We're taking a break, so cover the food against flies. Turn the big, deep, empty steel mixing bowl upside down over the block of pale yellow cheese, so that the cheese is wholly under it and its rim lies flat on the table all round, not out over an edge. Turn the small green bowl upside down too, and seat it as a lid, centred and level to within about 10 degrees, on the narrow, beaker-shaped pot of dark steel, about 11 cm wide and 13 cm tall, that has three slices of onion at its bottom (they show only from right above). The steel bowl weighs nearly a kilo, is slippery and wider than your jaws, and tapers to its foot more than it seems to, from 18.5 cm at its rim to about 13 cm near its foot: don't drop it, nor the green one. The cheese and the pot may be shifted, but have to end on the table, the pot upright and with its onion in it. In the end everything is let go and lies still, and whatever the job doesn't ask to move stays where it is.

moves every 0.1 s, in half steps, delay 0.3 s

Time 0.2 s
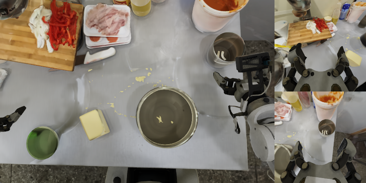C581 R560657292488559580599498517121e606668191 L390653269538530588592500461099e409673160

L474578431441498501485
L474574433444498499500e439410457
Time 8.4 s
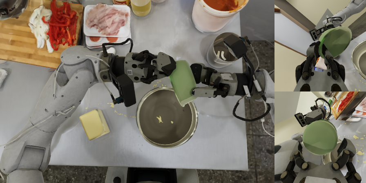C581 R519635277400502508506582557121e611658202 L514627282599488494506577436005e406653224

R498498500500500500477
R500500500500500500477
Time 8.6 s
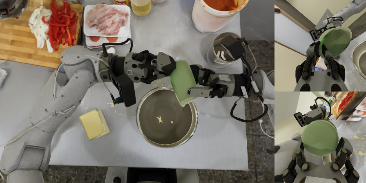C581 R518636276400502508506582557103e611659202 L514627283599488494506577436005e406653224

R500500500500500500477
hold
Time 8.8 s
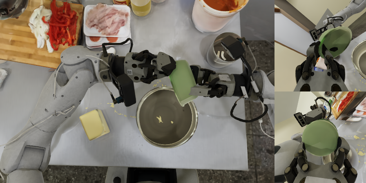C581 R518636276400502508506582557096e611659202 L514627283599488495506577436005e406653224

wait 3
L500500500500500500540
L500500500500500500540
L500500500500500500540
L500500500500500500522
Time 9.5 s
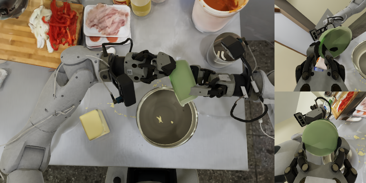C581 R518636276400502508506582557096e611659202 L514627283599488494506577436009e406653224

L500500500500500500509
hold
